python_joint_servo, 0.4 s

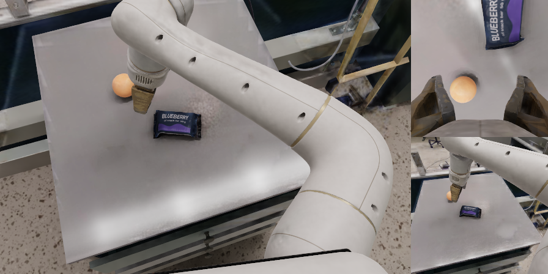R joints 23 15 26 69 -5 85 -204, 565 88 95, 11 18 -98, -94 33 -5, 93. Camera 154 4 740, 40 -4 -91, -12 -99 -1
arm.servo_j([0.405, 0.268, 0.449, 1.196, -0.085, 1.481, -3.559])
arm.gripper.move(0.093)

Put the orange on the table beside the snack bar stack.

arm.servo_j([0.377, 0.353, 0.463, 1.161, -0.040, 1.181, -3.431])
arm.gripper.move(0.094)
